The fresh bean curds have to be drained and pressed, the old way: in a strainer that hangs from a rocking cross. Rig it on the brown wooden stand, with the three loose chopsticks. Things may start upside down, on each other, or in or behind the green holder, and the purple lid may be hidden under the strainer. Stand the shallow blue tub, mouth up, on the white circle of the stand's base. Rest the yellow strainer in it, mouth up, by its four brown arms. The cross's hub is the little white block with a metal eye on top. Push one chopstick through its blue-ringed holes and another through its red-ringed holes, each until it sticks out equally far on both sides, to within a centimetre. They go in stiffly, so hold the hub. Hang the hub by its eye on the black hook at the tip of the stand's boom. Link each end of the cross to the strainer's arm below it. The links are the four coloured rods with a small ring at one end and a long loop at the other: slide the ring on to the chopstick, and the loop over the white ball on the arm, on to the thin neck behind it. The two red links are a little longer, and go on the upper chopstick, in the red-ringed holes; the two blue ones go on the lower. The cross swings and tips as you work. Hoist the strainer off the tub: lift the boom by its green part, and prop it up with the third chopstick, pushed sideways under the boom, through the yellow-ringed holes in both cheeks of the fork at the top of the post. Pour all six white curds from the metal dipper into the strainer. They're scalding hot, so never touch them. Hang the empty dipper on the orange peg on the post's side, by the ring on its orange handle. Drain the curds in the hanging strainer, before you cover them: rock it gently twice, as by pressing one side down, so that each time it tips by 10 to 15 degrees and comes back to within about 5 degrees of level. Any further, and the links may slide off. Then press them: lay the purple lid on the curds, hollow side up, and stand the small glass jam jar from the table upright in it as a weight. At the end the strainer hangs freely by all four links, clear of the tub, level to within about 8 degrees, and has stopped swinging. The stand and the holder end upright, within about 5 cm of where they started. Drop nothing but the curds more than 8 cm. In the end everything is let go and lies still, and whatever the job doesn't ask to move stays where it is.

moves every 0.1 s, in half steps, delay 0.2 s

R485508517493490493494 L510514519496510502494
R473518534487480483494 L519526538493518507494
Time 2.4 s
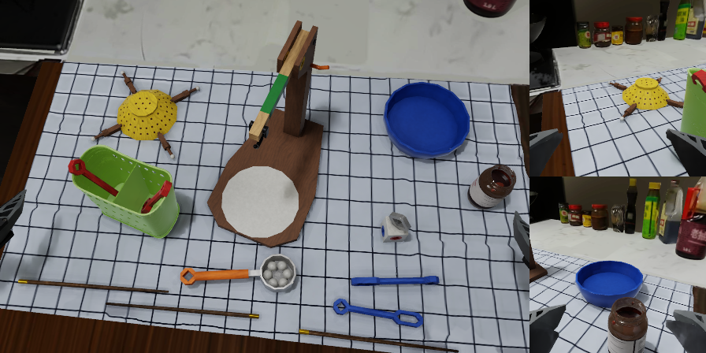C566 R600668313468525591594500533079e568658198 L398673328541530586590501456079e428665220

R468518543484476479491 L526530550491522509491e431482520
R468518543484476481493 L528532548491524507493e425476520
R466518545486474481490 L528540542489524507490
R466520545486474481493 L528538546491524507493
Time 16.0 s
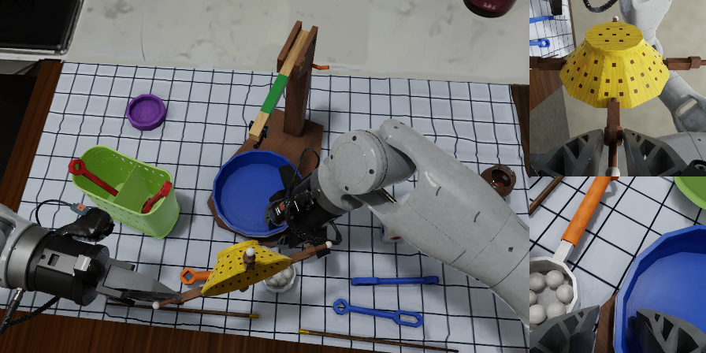C566 R503695313450586491464489592029e590636262 L474649277596508475508400496013e373600240

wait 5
R522458504502500502500
R545418508506500503500
R546416518523500510500
R535434513534496517500
R530452501532496517500
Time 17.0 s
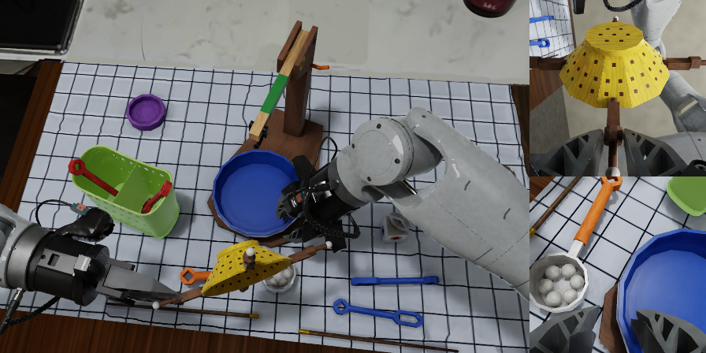C566 R508685314447585494464484592029e595632259 L474649277596508475508400496013e373600240

R530458501532498517500
R528462500532496517500
R528464498529496516500
R528468494530498518500
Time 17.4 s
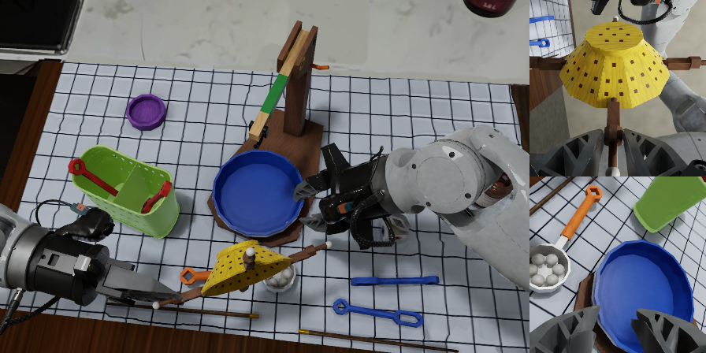C566 R514673316436576513465456583029e605626247 L474649277596508475508400496013e373600240

R529470489532498517500
R533478481529496516500
R532480477529496516500
R533486469529498516500
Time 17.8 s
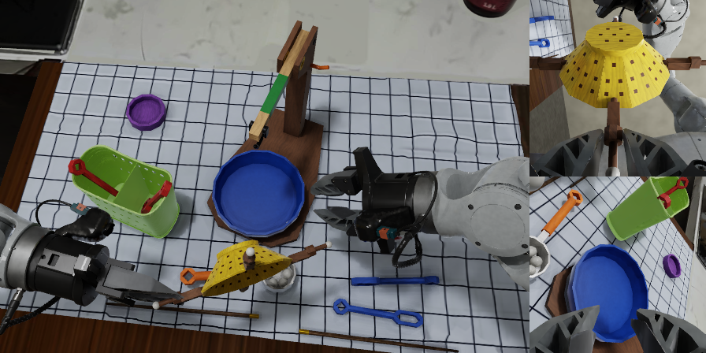C566 R519665316425560528471433568029e612615234 L474649277596508475508400496013e373600240

R535492461529498516500
R534500451527496516505
R535504445525496516505
R533504443525496516500
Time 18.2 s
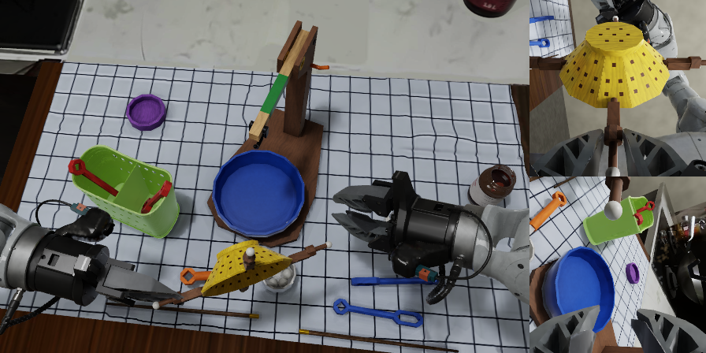C566 R525659311417540539481414547031e616600224 L474649277596508475508400496013e373600240

R531506445527496516500
R526502448527498516500
R522500448527498516500
R508496449527496516500
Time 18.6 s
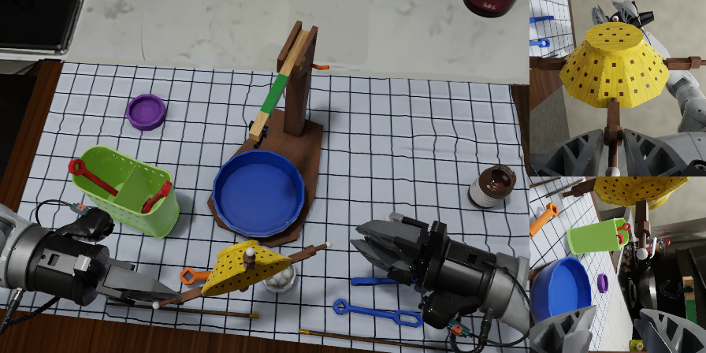C566 R530657300412519543492404525034e616591221 L474649277596508475508400496013e373600240

R496496458523498514500
R491496471517498513500
R487496483511500507500
R481496492506500503500
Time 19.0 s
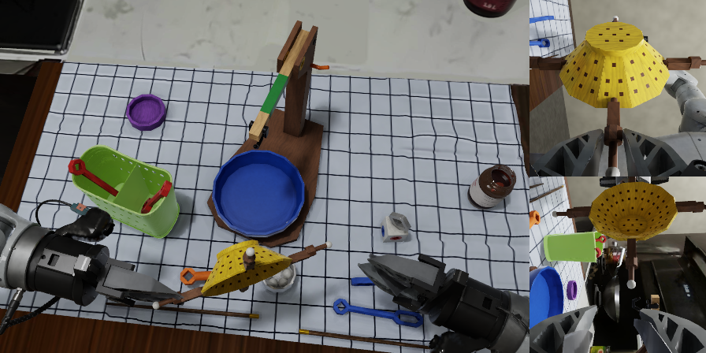C566 R531655291410500543502400505034e616592221 L474649277596508475508400496013e373600240

R479492490504498506500
R483494491504498504500
R485496493504500504500
R485496493
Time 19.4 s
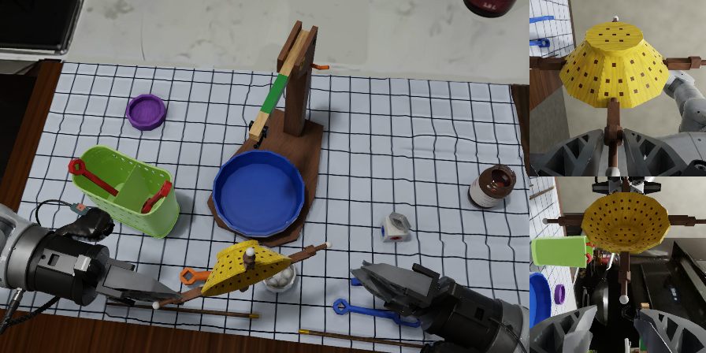C566 R528654289410495543505400500034e616595221 L474649277596508475508400496013e373600240

R485496493502498504500
R487496493
R490496495504500502500
R494498497
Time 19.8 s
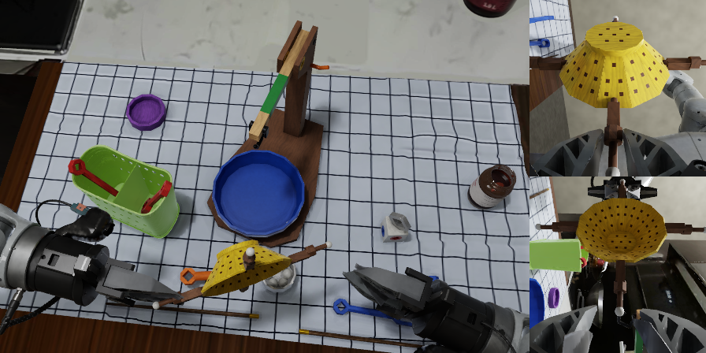C566 R526653288410493542507400498034e616596221 L474649277596508475508400496013e373600240

R496500498
hold
hold
hold
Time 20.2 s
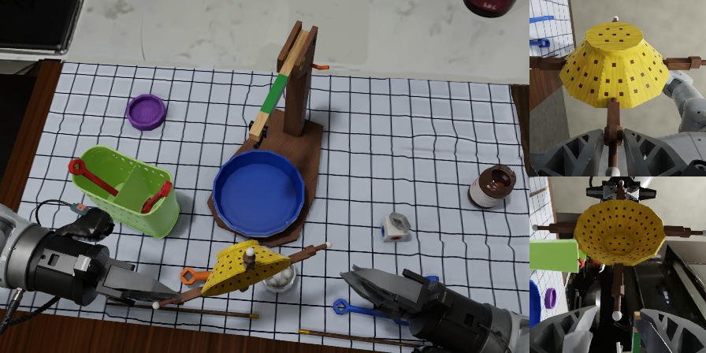C566 R525652288410492542507400496034e616597221 L474649277596508475508400496013e373600240

R479498508
R463496515
R471490514
R477492512
R477494514
R477492512
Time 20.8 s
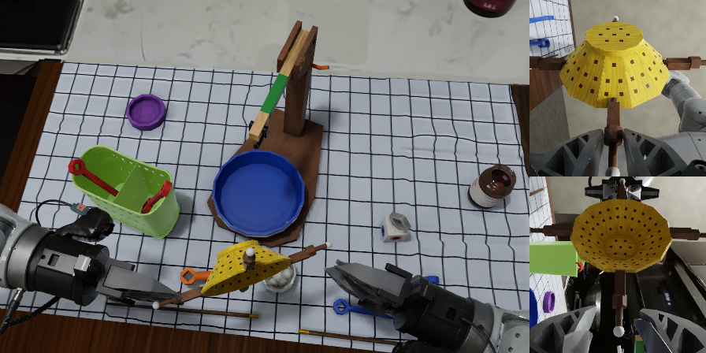C566 R520652290410492542507400497034e616600222 L474649277596508475508400496013e373600240

R481494512
R489494507
R491494507
R489496507
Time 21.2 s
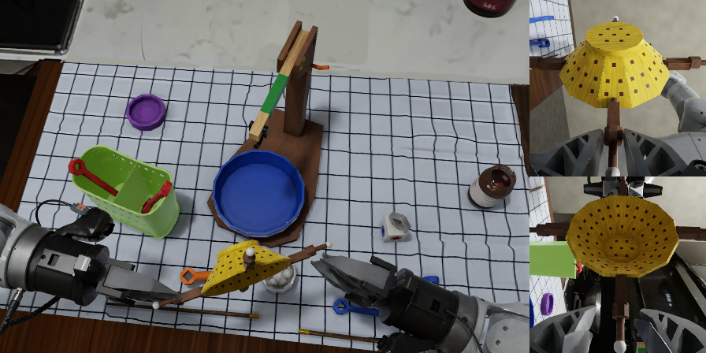C566 R516652291410492542507400497034e615604222 L474649277596508475508400496013e373600240

R489496507
R490496505
R489496507
R489496507
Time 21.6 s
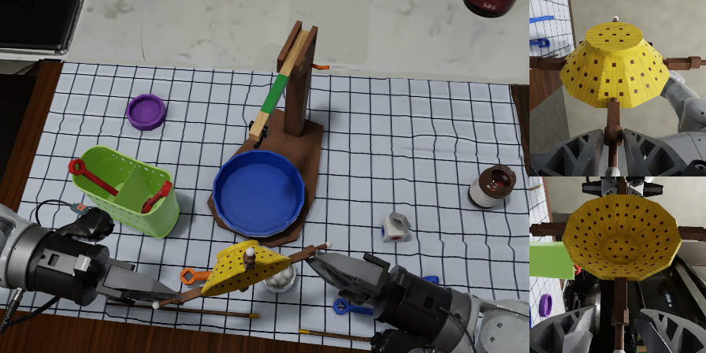C566 R514652292410492542507400497034e615605222 L474649277596508475508400496013e373600240

R494494504
R498496502
R500498502500500500466
R500498502500500500466
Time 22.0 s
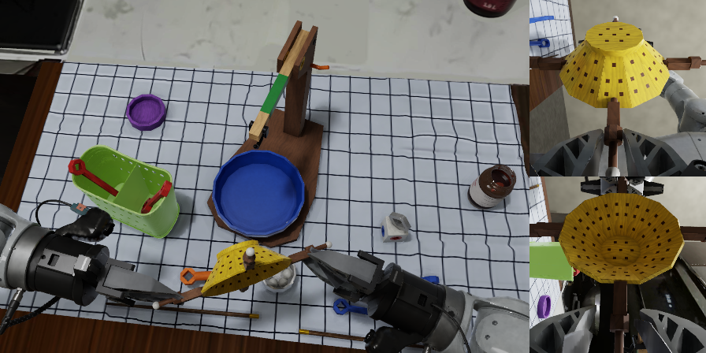C566 R512651293410492542507400497034e615607223 L474649277596508475508400496013e373600240

R500498502500500500482
R500498502500500500488
R500498502500500500488
R500498500500500500488
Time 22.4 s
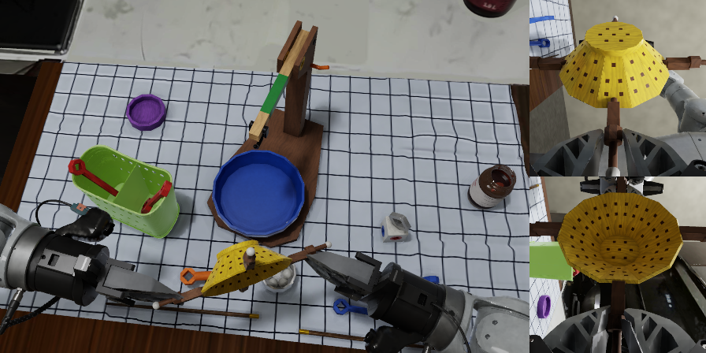C566 R512651293410492542507400497013e615607223 L474649277596508475508400496013e373600240

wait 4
L500500500500502500526
L500500500500500500526
L500502502500500502520
hold
hold
hold
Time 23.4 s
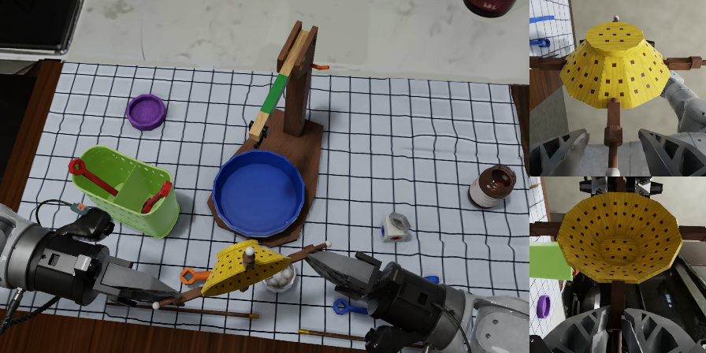C566 R512651293410492542507400497013e615606223 L474649277596508475508400496037e373601239

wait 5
L472498506
L445496515
L434506526508494499500
L436514524514490501500
R501510516486500495490 L442526521524484500500
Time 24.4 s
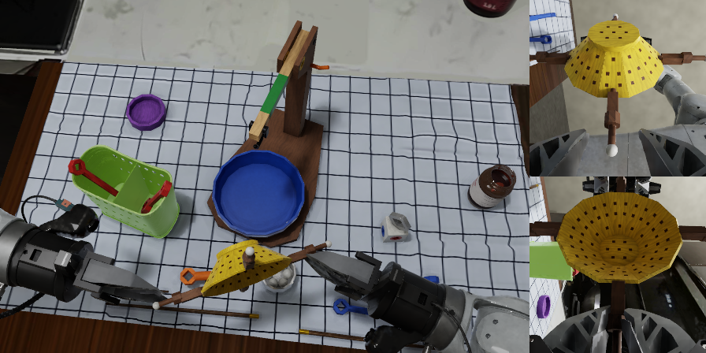C566 R512651293410492542507400497013e615606223 L467648278596508473507400495038e373602236

R503522532471500488490 L447532519532482499500
R503518538469498487490 L449536514532482501500
R503516538471498486490 L449538514532482501500
R503516538471498486490 L447540515534484501496
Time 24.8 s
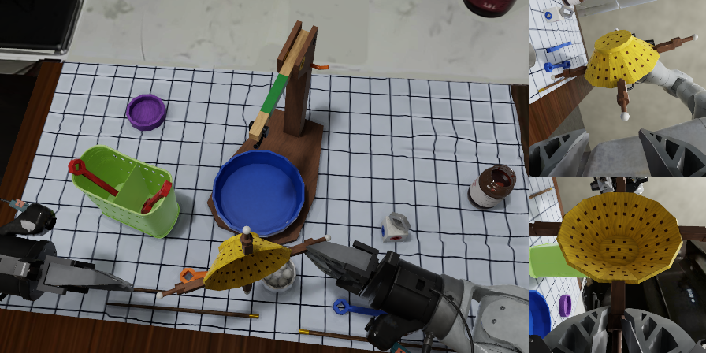C566 R513655297409504542502401512013e615606223 L456653282598513485509403477038e373606227

R501516538471498488490 L445542513534488503500
R502514542471498488490 L445544511533490505500
R502516542469498487490 L445542511533492505500
R502514544471500486490 L445542511535496507500
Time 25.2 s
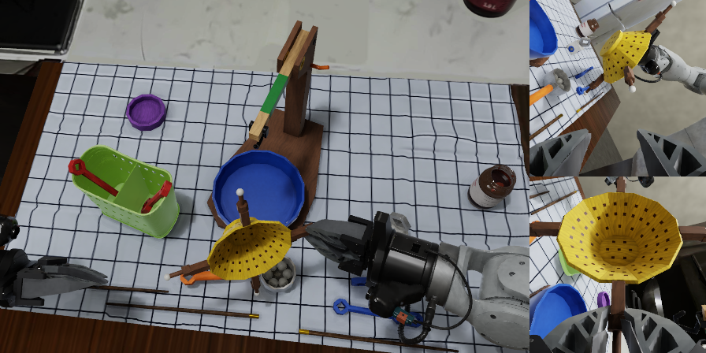C566 R513660304410523537491407536013e615607225 L445661285599516498514413453035e374608220

R502514542471500488490 L445544513535498509500
R502514544471498488490 L445542513533502509495
R502514544471498488490 L445542511533504511495
R502512546471500488490 L445544511533506513495
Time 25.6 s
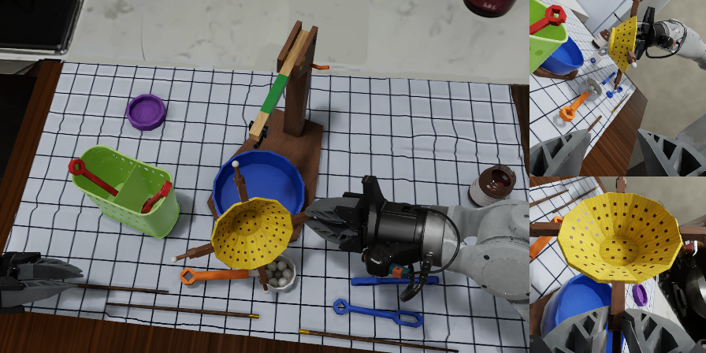C566 R514665311413541528481421558013e613613231 L434669288598521505519429432034e375610221

R502514546471500488490 L447544511533508513500e492486545
R500514544471498488490e467546561 L447542511531512515500e491476557
R500516542469498489490e461544566 L446544507527514516500
R498514544469500489490 L446542507525516516500
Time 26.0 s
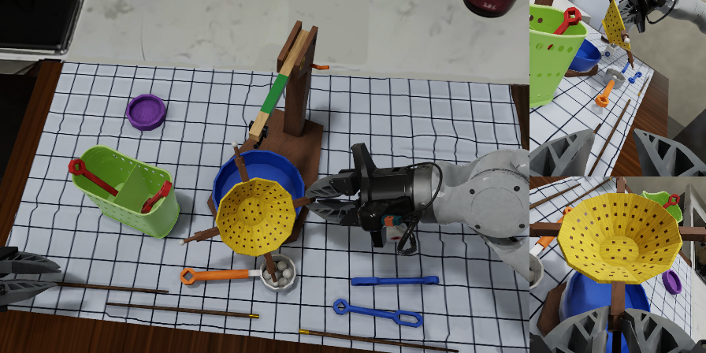C566 R515670319418555516473439575013e609621242 L423677291596528506520452414029e374609227

R500514544469500489490 L446542507526516518500
R498514544469498489490 L449540510528518518500
R498518544469498487490 L453536514527518516500
R494508529481500494490 L473518514517510509500
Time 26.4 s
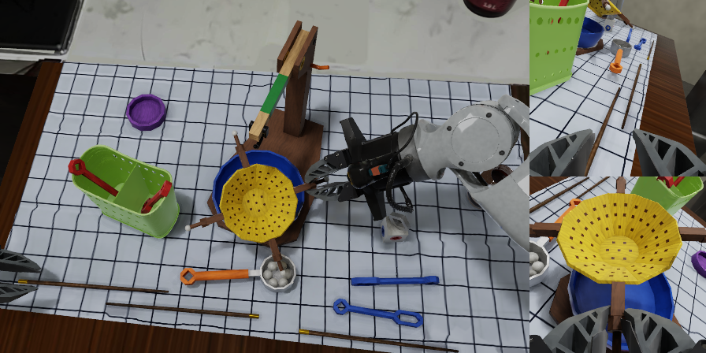C566 R516674326424565500467462587013e601627255 L412686292592539501512472405029e373608236

R496506524484500495490 L472518506511510511500
R502512522479500492490 L470524505513514511500
R496510524481500494490 L470524505513514511500
R497504514488500497490e483476534 L482514502507508507500
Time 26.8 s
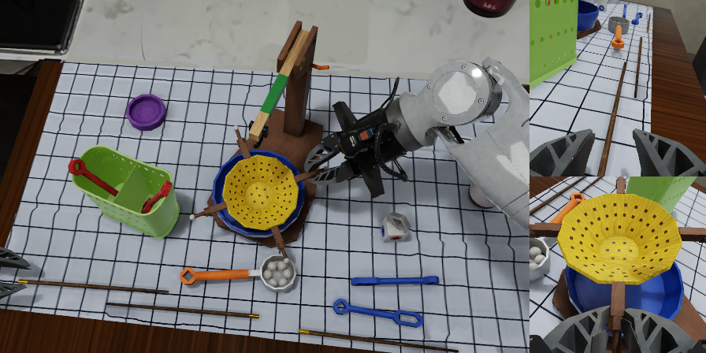C566 R517677332429569488465479591013e593628266 L405691294589546498505487401029e374612239

R497504512490500497490e486472529 L484512501504508506500
R505508514489498493490 L482514500506508505500
R499506514490498495490 L484512499506508505500
R497504510492500497490 L486510499504506506500
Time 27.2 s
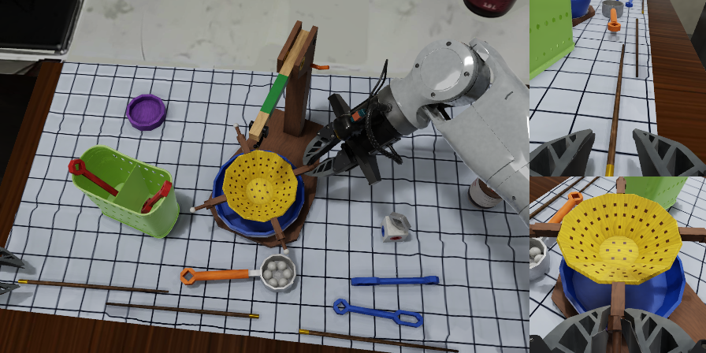C566 R517679335431570481464490593013e588624273 L401694295586551496499494400029e375611243

R497502508494500499490e488480519 L488510501504506504500
R499502506494500499490e490476521 L490510499504506504500
R503506508494500495490 L492510499504506504500
R501504508492498497490 L492510499504506504500
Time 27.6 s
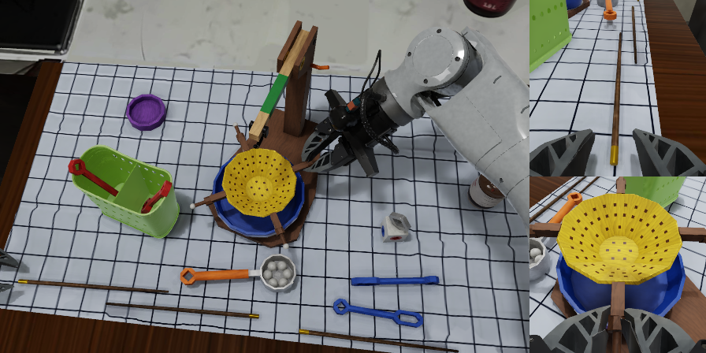C566 R517680337433570477464496593013e584622278 L399695296584554495495498400029e375611245

R496502504 L494508499
R496500504e497486508 L498506498
Re502486504 L500504498
L502502496
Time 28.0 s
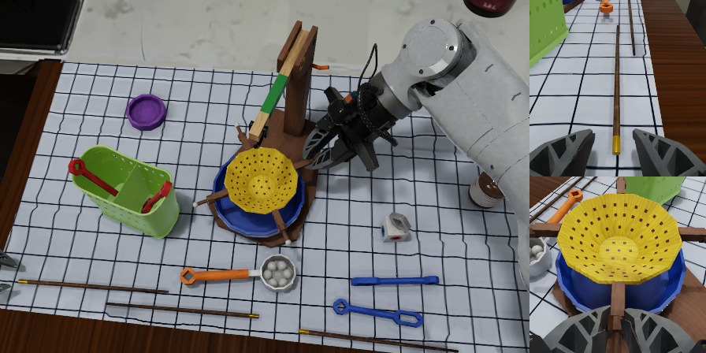C566 R517681338434570474463500593013e581620281 L397696296582556494492500400029e375611246

L502502496
hold
hold
hold
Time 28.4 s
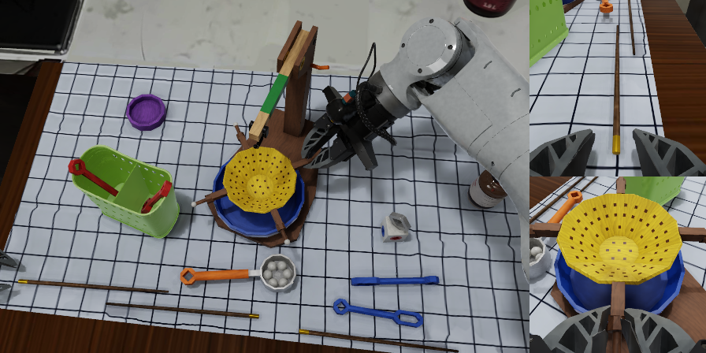C566 R517680338434571474463500593013e581619281 L397697296583556494492500400029e375611247

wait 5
R498516500 L518512498
R496530500 L532522495
R494526499 L525516492
R494522497 L521514492
R496522498e496494504 L522516494
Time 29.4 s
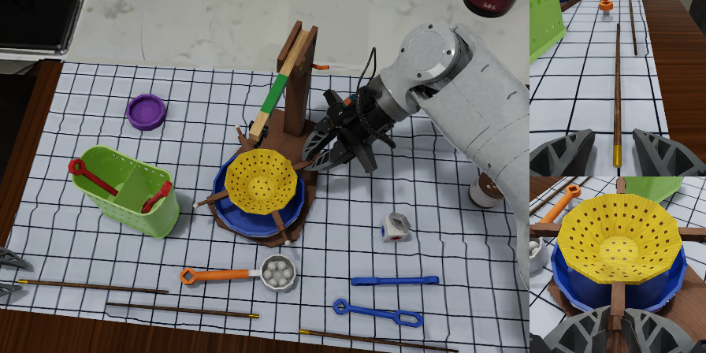C566 R517684338434571474463500593013e580620281 L401699296583556494492501400029e375611246

R496524498e497492506 L521514492
R498518500 L518512494
R496510500 L510508495
R494506501 L508506495
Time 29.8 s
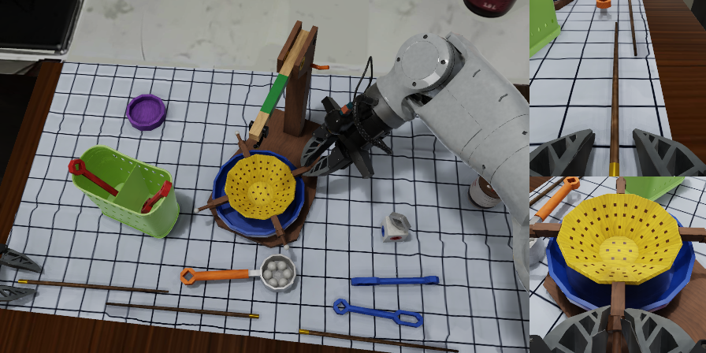C566 R517688338434571474463500593013e579620282 L405702295583556494492501400029e375612246

R496508498 L510508497
R496508498 L510508497
R496510498e500490504 L510508497
R496510498e500486504 L510508497
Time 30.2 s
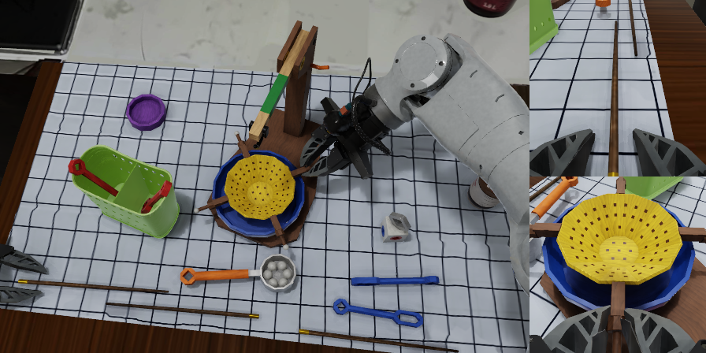C566 R517689338434571474463500593013e579620283 L407703295583556494492501400028e375612246

R500508498 L510508497
R498504500 L506506497
R496500500 L502504496
R496500500 L500502498498500500472
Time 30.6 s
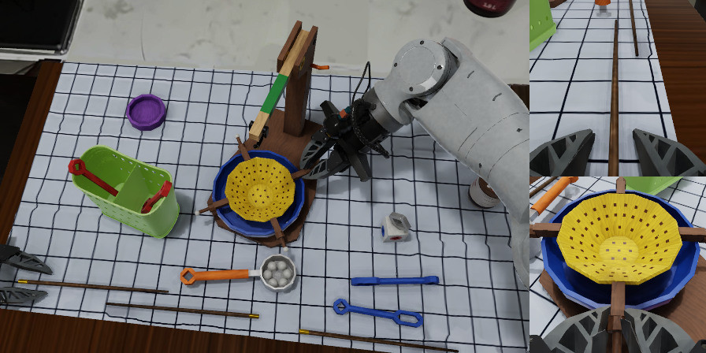C566 R517691338434571474463500593013e578618283 L409704295583556494492501400028e375612246

L500502498498500500472
R496500500 L500502500500500500486
hold
hold
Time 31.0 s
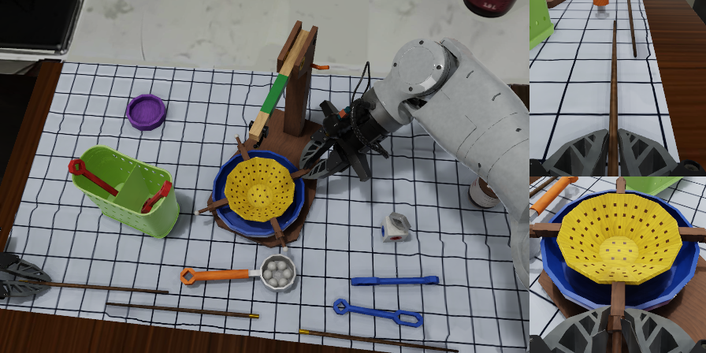C566 R516691338434571474463500593013e578618283 L409704295583556493491500400005e375612246

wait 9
R500500500502502500526 L502472498
R500500500502502500526 L504442500
R504502498500500500519 L504428504
L527440506
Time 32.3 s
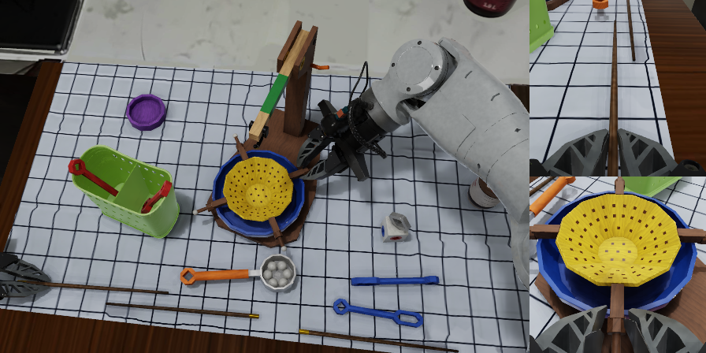C566 R516690338434571475464500593027e578618283 L409701294582556493492500400005e375610245

L547450506
L557456505
Re501486506 L555460507
R516476503e512474503 L547468506
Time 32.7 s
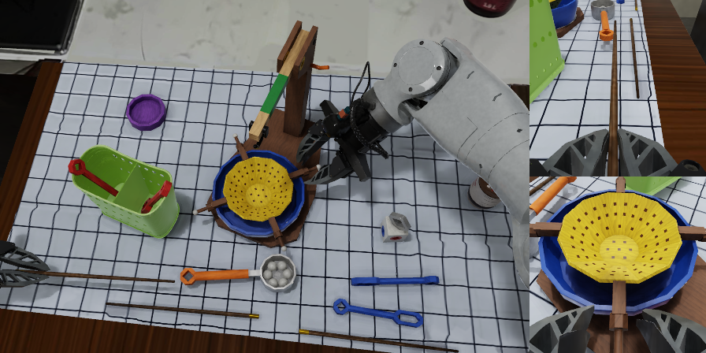C566 R516690338434571475464500593037e579618283 L415690296583556494492500400005e373600242

R537450509 L539472507
R539436515502504502500 L535472507
R523456510 L525480506
R521466484502518504500 L533476507
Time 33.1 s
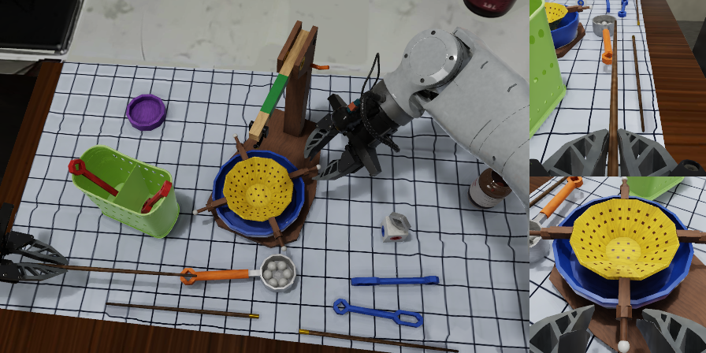C566 R520685339434571474464500593037e582614282 L424684297583556493492499400005e373596241

R523464458503530506500 L545466508
R529466441503536508505 L555458511
R519472436505536510505 L555460511
R516482430503534508505 L555460509
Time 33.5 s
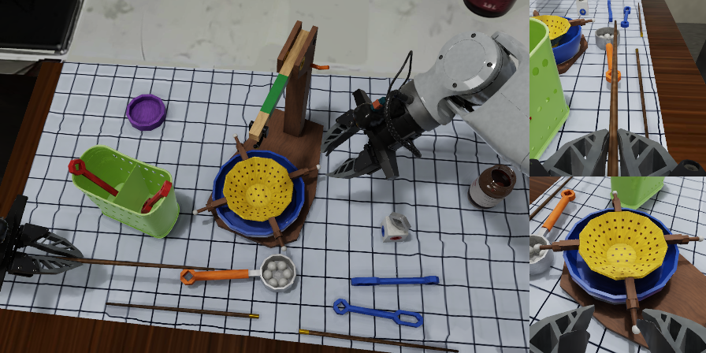C566 R525677335430570487479497598038e595610272 L432679298583556493492499400005e373594240

R516484432501536508500 L553460510
R515486437503536510500 L553458510
R517490438503536510500 L555458511
R517496442501538508505 L535472507
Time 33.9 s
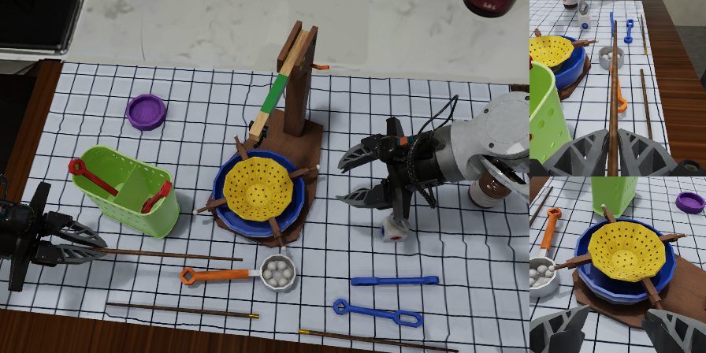C566 R529672324426566510507492599044e610606250 L442672300582556493492499400005e373592240

R518500446501538508505 L514486503
R516502448501536510506 L502496502
R516506450499536510500 L502496502
R516510454499538508500 L502494502
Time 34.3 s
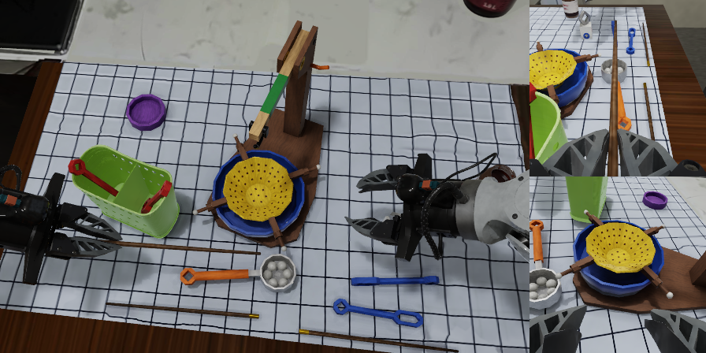C566 R533671315428561533534489593050e615601230 L448669301582556493492500400005e373592240

R519512458501538510500 L502496502
R517514462501538510505
R519520466499538510505
R517522468499538510505
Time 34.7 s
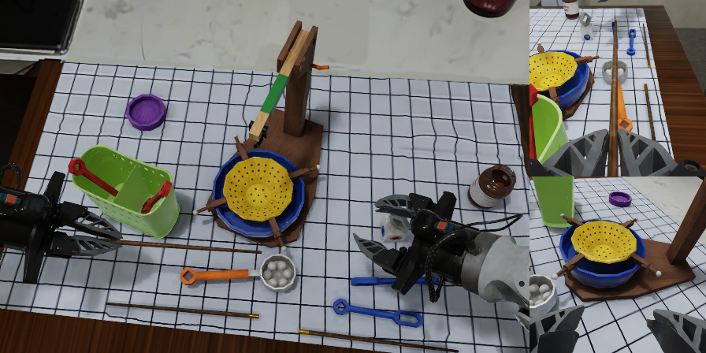C566 R537671309437556554558487580053e615595217 L448668301583556493492500400005e373592240

R522528472499540510500
R520530476499538510500
R520534478499538510500
R519536482499538510500
